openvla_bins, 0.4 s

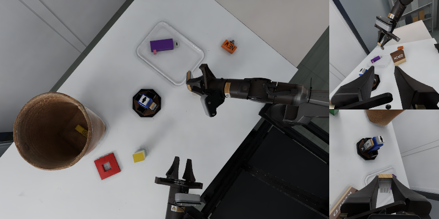R 96 -83 732, -74 -14 66, -39 -71 -59, 26. L 61 169 695, 17 -96 20, 89 24 39, 43. Camera 938, 0 -7 -100

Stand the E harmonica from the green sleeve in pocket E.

137 152 129 122 144 104 0 165 117 128 137 121 141 108
